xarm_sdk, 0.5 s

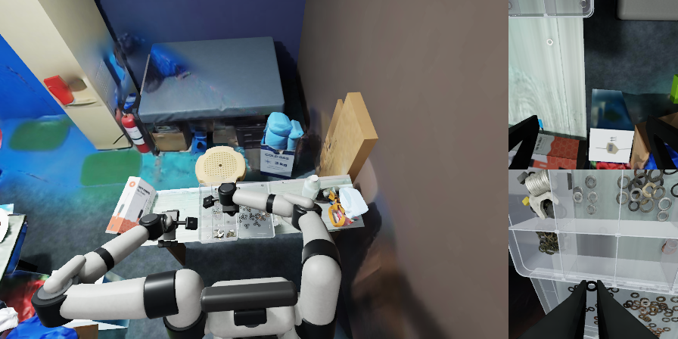R 410 62 86, -19 1 -98, 98 0 -19, 9. L 312 284 159, 2 0 -100, -100 0 -2, 89. Camera -87 -8 1194, 54 -3 -84, -8 -100 -1
right.set_servo_cartesian([410.2, 61.8, 86.1, -169.0, -0.6, 90.1])
right.set_gripper_position(83)
left.set_servo_cartesian([312.1, 284.0, 159.3, -178.8, 0.2, -89.9])
left.set_gripper_position(843)

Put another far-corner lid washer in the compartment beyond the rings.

right.set_servo_cartesian([400.7, 73.1, 81.7, -169.0, -0.9, 90.0])
right.set_gripper_position(28)
left.set_servo_cartesian([312.2, 283.9, 159.4, -178.8, 0.2, -90.0])
left.set_gripper_position(840)
